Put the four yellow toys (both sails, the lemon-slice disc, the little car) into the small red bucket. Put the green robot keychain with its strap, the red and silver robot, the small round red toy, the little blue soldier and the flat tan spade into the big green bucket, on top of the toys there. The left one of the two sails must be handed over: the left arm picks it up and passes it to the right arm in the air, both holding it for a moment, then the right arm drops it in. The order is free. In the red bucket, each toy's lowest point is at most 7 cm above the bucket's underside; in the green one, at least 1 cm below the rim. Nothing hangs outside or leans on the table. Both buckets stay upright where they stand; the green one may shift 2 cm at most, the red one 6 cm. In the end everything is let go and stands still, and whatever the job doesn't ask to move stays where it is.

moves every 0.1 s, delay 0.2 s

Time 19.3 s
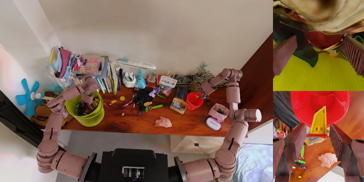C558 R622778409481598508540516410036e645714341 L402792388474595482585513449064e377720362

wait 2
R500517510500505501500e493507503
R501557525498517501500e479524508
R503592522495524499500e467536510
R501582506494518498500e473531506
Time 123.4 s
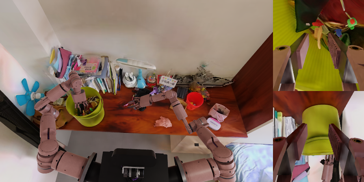C558 R486782392417556504489491401033e590754337 L400780379494597476593514533031e362716356

hold
hold
hold
hold
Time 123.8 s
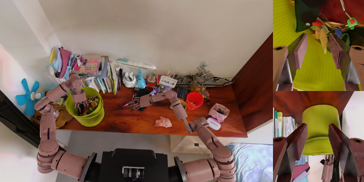C558 R486782392417556504489491401033e590754337 L400780379494597476593514533033e362716356

L497478503505499497500e489491495
L489438508514498492500e472475484
L485431508517498492500e470472481
L492464504510499496500e484486489
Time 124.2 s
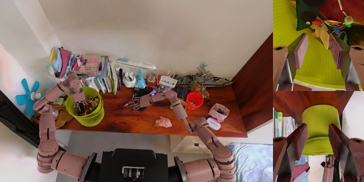C558 R486782392417556504489491401033e590754337 L400773380498598481593508535033e360714355

L498492501
hold
hold
hold
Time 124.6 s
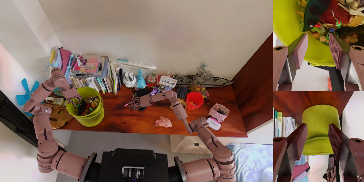C558 R486782392417556504489491401033e590754337 L397759382504600494593499536033e353707351

hold
R514503503500500496500e508496505
R551510512499500485500e525483517
R594513523498502474500e543467528
R622505530497506469500e554455529
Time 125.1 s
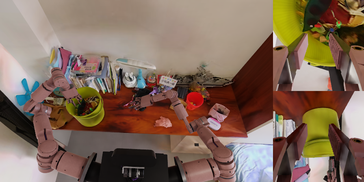C558 R492784392420561502489490401033e594751339 L397759382504600494593499536033e353707351

R622495527496509471500e551454522
R586490519498508481500e534467512
R536494509500504492500e515487504
R507499502
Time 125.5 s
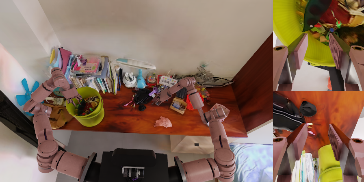C558 R538784400450586503476489404033e612736348 L397759382504600494593499536033e353707351

hold
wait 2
R541505510498508491500e512491502
R633506525493527471500e535469503
R607502520495522478500e528474502
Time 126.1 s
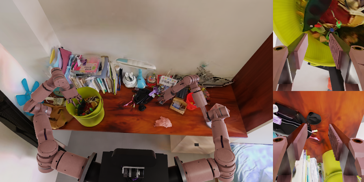C558 R543784401454589503473490404033e615733348 L397759382504600494593499536033e353707351

R624486510494528477500e533469499
R634481499492532475500e533467497
R571484499497517488500e519481497
R513496499499503498500
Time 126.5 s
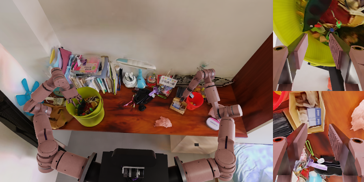C558 R599783404493600501434497425033e628722348 L397759382504600494593499536033e353707351

hold
hold
hold
hold
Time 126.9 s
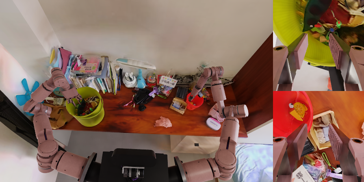C558 R610781403500600499427499432033e632718348 L397759382504600494593499536033e353707351

hold
hold
hold
hold
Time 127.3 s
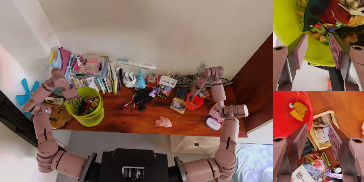C558 R610781403500600499427499432033e632718348 L397759382504600494593499536033e353707351

hold
hold
hold
hold
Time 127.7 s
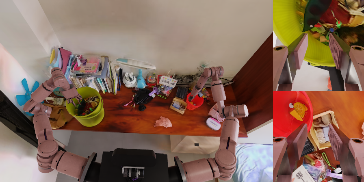C558 R610781403500600499427499432033e632718348 L397759382504600494593499536033e353707351

hold
hold
hold
hold
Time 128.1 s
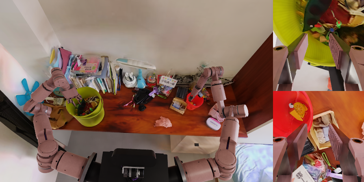C558 R610781403500600499427499432033e632718348 L397759382504600494593499536033e353707351

done
